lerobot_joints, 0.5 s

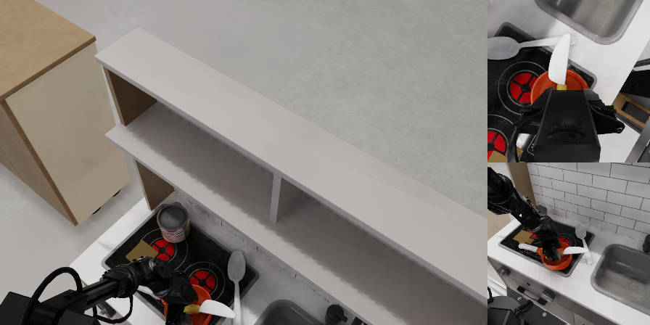R joints 23 0 51 -35 41 108, 218 29 44, 17 -35 -92, -85 -52 4, 37. Camera 62 -228 866, 47 38 -80, 63 -78 0
{"j1.pos": 22.9, "j2.pos": 0.4, "j3.pos": 51.0, "j4.pos": -34.5, "j5.pos": 41.1, "j6.pos": 108.0, "grip.pos": 72}

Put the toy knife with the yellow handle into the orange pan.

{"j1.pos": 25.5, "j2.pos": -8.0, "j3.pos": 47.7, "j4.pos": -29.1, "j5.pos": 51.3, "j6.pos": 102.5, "grip.pos": 100}
